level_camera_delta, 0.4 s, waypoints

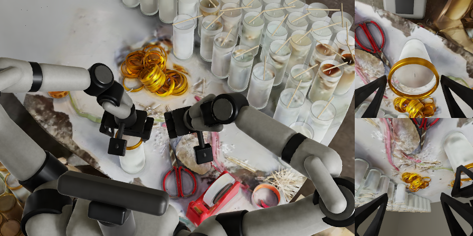R 33 1004 644, -13 87 48, -97 0 -26, 89. L -133 1086 648, 0 100 0, -98 0 18, 89. Camera 1260, 0 84 55, 100 0 0

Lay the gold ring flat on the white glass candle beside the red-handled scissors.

R500500500500500500501 L498483501500500500501
